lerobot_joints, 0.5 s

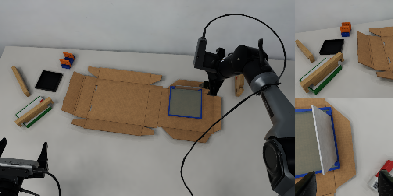R joints 8 109 -86 17 49 -84, 453 -190 140, 34 26 -90, 94 -17 30, 59. L joints 7 1 -1 -13 21 21, 181 305 178, 96 4 -29, 0 -99 -16, 99. Camera 14 -31 821, 45 3 -89, 6 -100 0
{"right_j1.pos": 7.6, "right_j2.pos": 109.4, "right_j3.pos": -86.3, "right_j4.pos": 16.9, "right_j5.pos": 49.0, "right_j6.pos": -83.9, "right_grip.pos": 59, "left_j1.pos": 7.2, "left_j2.pos": 1.1, "left_j3.pos": -1.5, "left_j4.pos": -13.3, "left_j5.pos": 21.0, "left_j6.pos": 21.4, "left_grip.pos": 100}

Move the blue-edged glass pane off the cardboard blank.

{"right_j1.pos": 9.8, "right_j2.pos": 107.0, "right_j3.pos": -82.9, "right_j4.pos": 20.4, "right_j5.pos": 47.2, "right_j6.pos": -90.1, "right_grip.pos": 60, "left_j1.pos": 7.2, "left_j2.pos": 1.1, "left_j3.pos": -1.5, "left_j4.pos": -13.3, "left_j5.pos": 21.1, "left_j6.pos": 21.4, "left_grip.pos": 100}
